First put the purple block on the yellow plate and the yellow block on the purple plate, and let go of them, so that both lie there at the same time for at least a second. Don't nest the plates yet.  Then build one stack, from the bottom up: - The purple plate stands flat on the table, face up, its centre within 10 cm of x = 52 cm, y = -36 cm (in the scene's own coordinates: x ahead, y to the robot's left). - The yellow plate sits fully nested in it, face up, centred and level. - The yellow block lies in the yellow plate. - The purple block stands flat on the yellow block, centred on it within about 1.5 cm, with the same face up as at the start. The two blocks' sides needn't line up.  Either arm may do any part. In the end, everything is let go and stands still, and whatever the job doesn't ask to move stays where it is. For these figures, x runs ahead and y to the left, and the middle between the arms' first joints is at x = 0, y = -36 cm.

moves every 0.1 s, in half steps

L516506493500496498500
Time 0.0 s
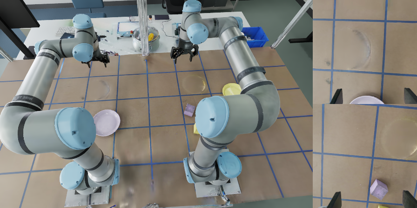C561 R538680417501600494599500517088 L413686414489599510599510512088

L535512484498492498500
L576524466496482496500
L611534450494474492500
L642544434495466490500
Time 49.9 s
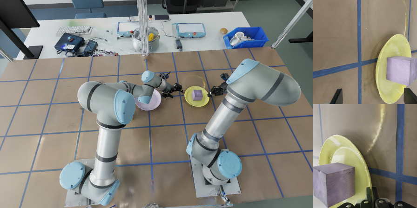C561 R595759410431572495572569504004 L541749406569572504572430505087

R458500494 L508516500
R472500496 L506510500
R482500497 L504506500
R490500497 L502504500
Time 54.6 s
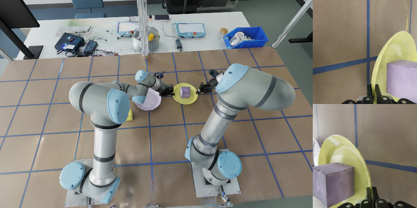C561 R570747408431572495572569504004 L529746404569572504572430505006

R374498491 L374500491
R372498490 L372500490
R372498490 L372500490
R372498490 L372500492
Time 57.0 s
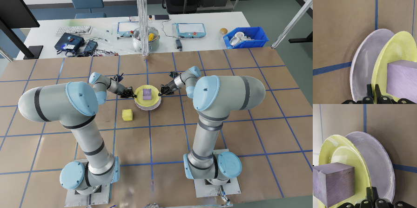C561 R504746404431572495572569504004 L463746400570572504572430505006

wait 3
R502508502 L502510502
R504516502 L504516502
R504524502 L504526504
R506530502 L506532504
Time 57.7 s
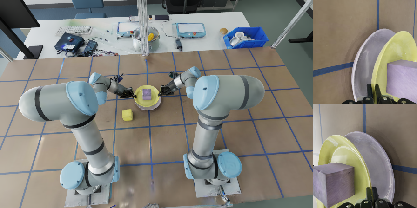C561 R504748404431572495572569505004 L463747401569572504572430505006

R506530502 L506530502
R506526502 L506528502
R506520500 L506522502
R506516500 L506516500
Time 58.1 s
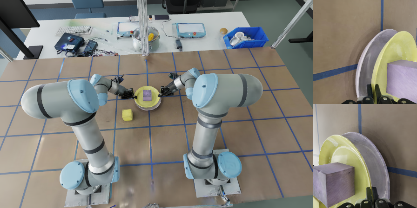C561 R504751405431572495572569505004 L464751401569572505572430505006

R506512500 L506512500
R504508500 L504508500
R504506500 L504506500
R504504498 L504504500
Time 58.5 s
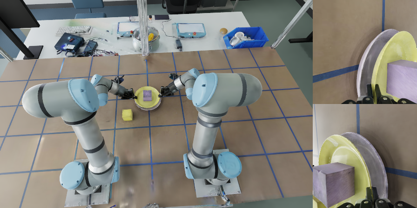C561 R505752405431572495572569504004 L464752401569572504572430505006

R504502498 L504502500
hold
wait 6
R500498500502500500526 L498498500500500500524
R500496500500500500526 L496498500500500500524
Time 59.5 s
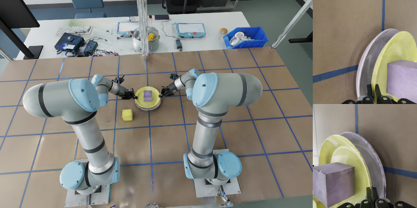C561 R505752404431572495572569504004 L464752401569572504572430505006

R500496500500500500526 L496496500500500500524
R502496502500500502526 L494496500500500500524
R506496500500500502512 L492494500502500500517
R510496503 L490494499
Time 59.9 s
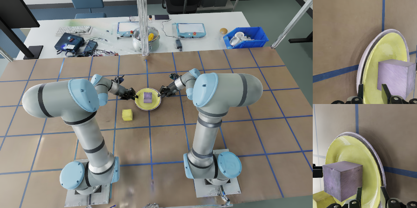C561 R505751405431572495572569505029 L464751401569572504572430505029

R514492503 L484492497
R518490501 L480492497
R524488501 L476488495
R526484502 L474486496
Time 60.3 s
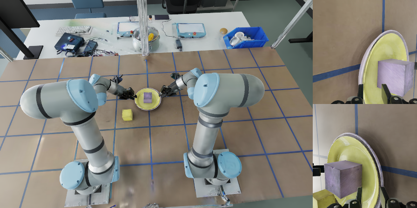C561 R508750405431572495572570505029 L461750401569572505572430504029

R530480502 L472482496
R530476502 L470478496
R528474502 L472476496
R526474502 L474474496
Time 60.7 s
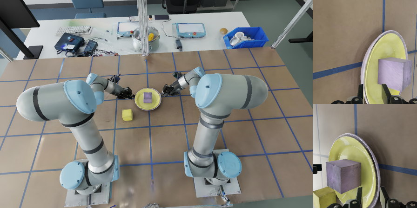C561 R511748405430572495572570505029 L458748401569572505572430505029

R520480501 L480480497
R512486503 L488486497
R508492502 L494492500
R504496502 L496496500
